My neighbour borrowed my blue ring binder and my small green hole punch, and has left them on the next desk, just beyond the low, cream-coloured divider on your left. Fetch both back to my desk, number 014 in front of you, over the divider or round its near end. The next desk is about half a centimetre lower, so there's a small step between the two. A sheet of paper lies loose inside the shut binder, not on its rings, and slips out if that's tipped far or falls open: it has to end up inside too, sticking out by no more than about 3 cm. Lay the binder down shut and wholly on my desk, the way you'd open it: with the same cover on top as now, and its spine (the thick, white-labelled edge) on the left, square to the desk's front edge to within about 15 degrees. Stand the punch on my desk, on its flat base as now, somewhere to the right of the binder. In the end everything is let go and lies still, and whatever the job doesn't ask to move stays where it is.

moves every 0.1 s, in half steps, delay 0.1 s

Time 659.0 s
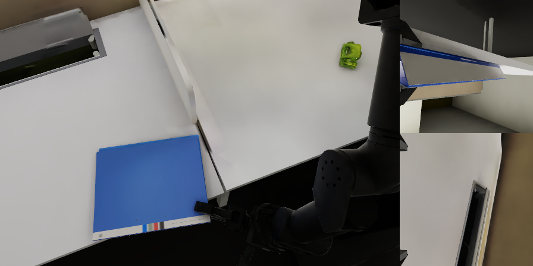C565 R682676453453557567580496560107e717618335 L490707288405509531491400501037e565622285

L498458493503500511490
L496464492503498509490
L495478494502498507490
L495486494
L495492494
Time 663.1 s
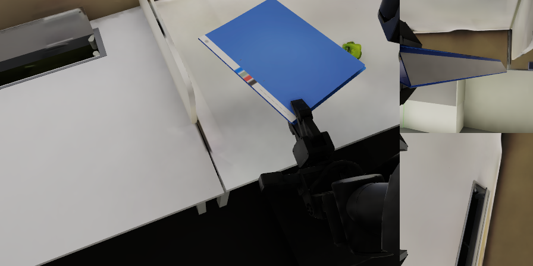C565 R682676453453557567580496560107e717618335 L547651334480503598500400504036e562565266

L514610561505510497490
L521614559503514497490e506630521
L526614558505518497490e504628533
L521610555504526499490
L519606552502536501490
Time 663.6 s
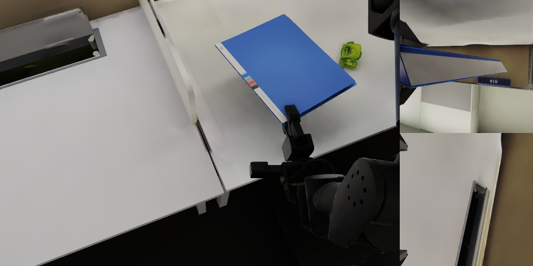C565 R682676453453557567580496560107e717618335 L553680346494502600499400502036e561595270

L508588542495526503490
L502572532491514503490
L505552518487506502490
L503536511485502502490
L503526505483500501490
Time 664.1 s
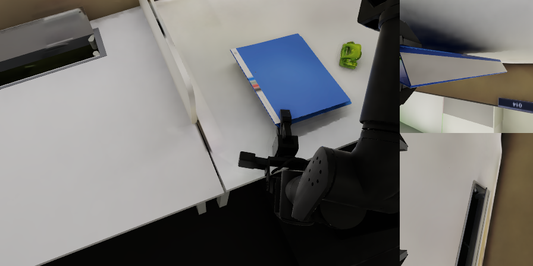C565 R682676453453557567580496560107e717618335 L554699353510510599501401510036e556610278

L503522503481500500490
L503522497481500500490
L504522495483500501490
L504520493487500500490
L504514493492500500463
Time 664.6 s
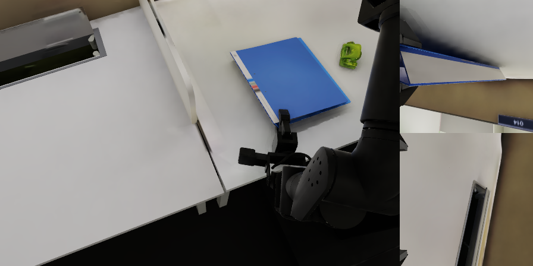C565 R682676453453557567580496560107e717618335 L554702355509522597502402522039e555608277

L504510493494500500462
L502510492496502501462
L502510492
L504510493e509502499
L504508495e511502497
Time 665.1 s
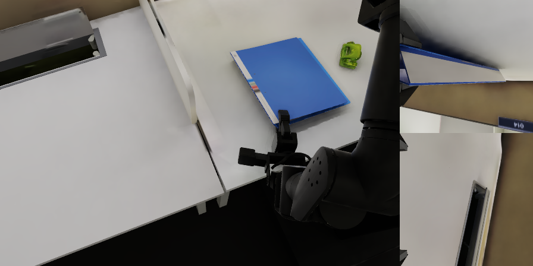C565 R682676453453557567580496560107e717618335 L554703355509523597503403523039e555608277

L504506495
L502506494
L501504496
hold
hold
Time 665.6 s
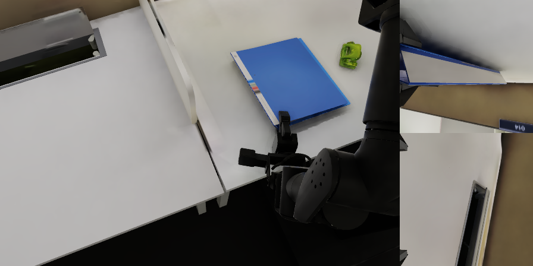C565 R682676453453557567580496560107e717618335 L554704354510524597503403524040e556608277

hold
hold
L502500501492500500514
L501500503483500501505
L500494506474500502510
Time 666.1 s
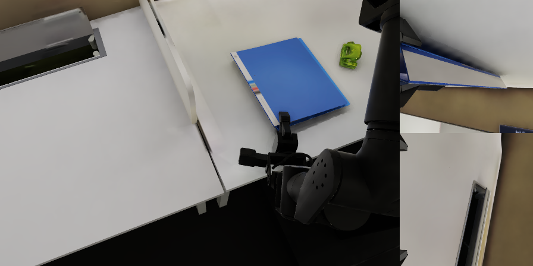C565 R682676453453557567580496560107e717618335 L555705353510531595503405530044e556606276

L497484516472498504505
L498482518472500504514
L500486519472500504511
L498488518474500502515
L499490516478500504510
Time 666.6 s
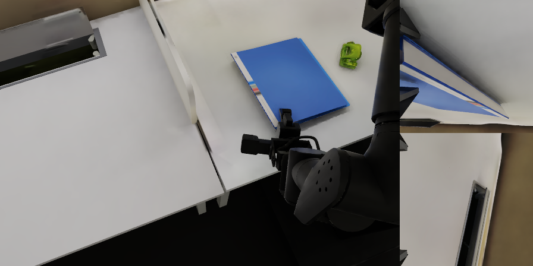C565 R682676453453557567580496560107e717618335 L555706354508559580505420559062e554597272

L496488499491500503506
L494486479
L494488467
L493490462
L495474456
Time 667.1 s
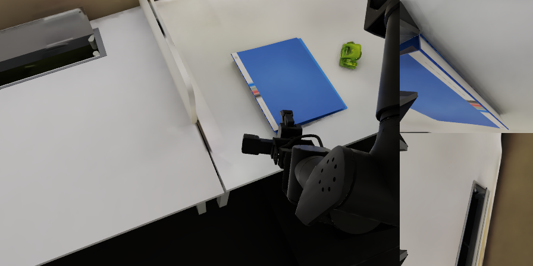C565 R682676453453557567580496560107e717618335 L555705349508566575506425566070e553590270

L497458451
L500440448
L503428444e513418485
L502442459e514436488
L502460473
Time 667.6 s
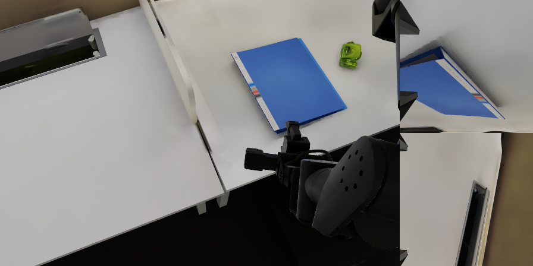C565 R682676453453557567580496560107e717618335 L555694335507566575507425566070e553577267

L499476496
L501488504
L498490512
L498490512
L498492514
L498492514
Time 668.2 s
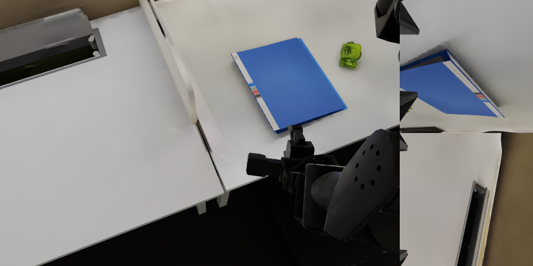C565 R682676453453557567580496560107e717618335 L555691331507566574506425566070e554572267

L499494510
L498496508
L498498506
hold
hold
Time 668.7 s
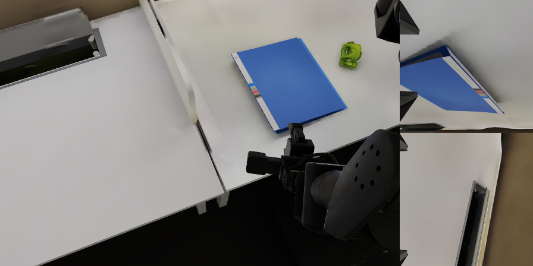C565 R682676453453557567580496560107e717618335 L555690332507565576506424565070e554572267

hold
hold
hold
hold
hold
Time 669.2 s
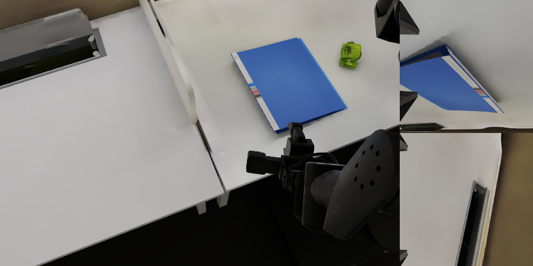C565 R682676453453557567580496560107e717618335 L555690333507565576506424565070e554572267

hold
hold
hold
hold
hold
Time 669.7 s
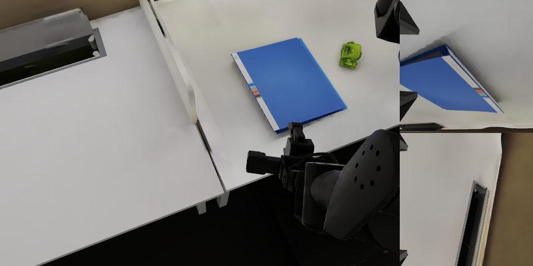C565 R682676453453557567580496560107e717618335 L555690333507565576506424565070e554572267

hold
hold
hold
hold
hold
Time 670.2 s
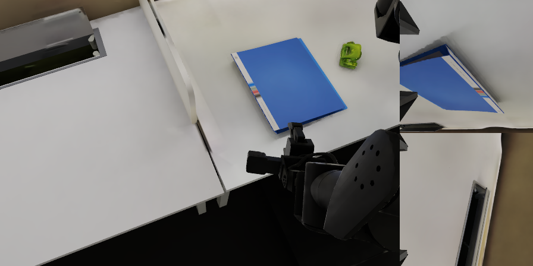C565 R682676453453557567580496560107e717618335 L555690333507565576506424565070e554572267

done
